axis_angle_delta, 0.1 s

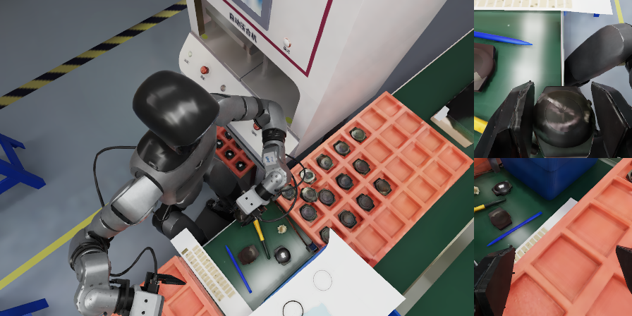R 170 -271 172, 74 35 -57, 42 -91 -2, 80. L 171 -15 51, -27 -74 -62, -95 30 5, 45. Camera 261 -167 890, -21 34 -92, 85 53 0

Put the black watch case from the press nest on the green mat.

left position: 0.4 -1.2 0.2; rotation: -0.05 -0.38 -0.92 5.6; gripper: 3.8
